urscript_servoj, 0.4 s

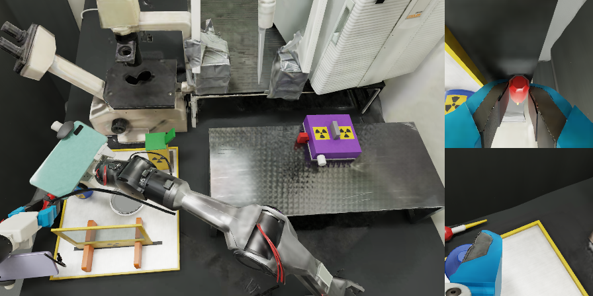R joints 58 127 -118 2 27 131, 394 311 121, 42 66 -62, 84 -55 -1, 31. L joints 45 76 -39 -42 36 33, 357 403 17, 64 -4 -77, 8 100 1, 21. Camera -3 10 856, 50 -12 -86, -14 -99 6
servoj([1.0097, 2.2220, -2.0637, 0.0417, 0.4783, 2.2880]) # right
rq_move(201) # right
servoj([0.7883, 1.3328, -0.6799, -0.7314, 0.6286, 0.5688]) # left
rq_move(218) # left

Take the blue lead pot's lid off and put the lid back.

servoj([1.0111, 2.2122, -2.0228, 0.0398, 0.4036, 2.2955]) # right
rq_move(202) # right
rq_move(230) # left
